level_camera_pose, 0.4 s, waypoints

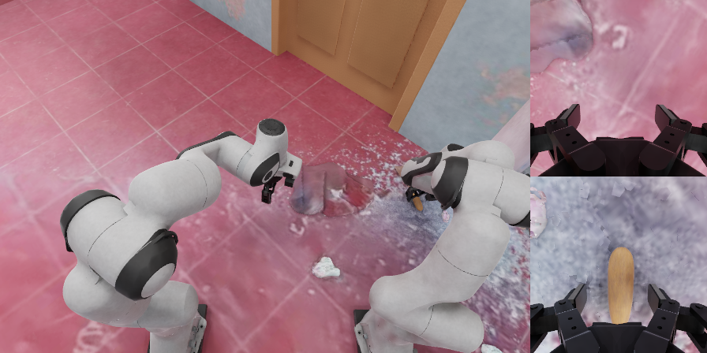R 613 1166 624, 0 100 0, -99 0 -11, 68. L 9 950 543, 0 100 0, -31 0 -95, 83. Camera 1191, -1 85 53, 100 1 0
R653791406500600500401500489068 L502737386500600500469500405083

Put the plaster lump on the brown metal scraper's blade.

R653778406500600500401500489068
